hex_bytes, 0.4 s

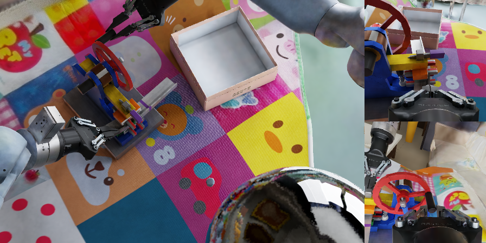R -151 913 587, -80 50 -32, -51 -30 81, 19. L -144 1013 401, 57 71 42, 58 1 -81, 3. Camera 1113, 0 92 39, 100 0 0

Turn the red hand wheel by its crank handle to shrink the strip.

7907F5853800800800FFF7EF8087EE7F97F47FCFFF
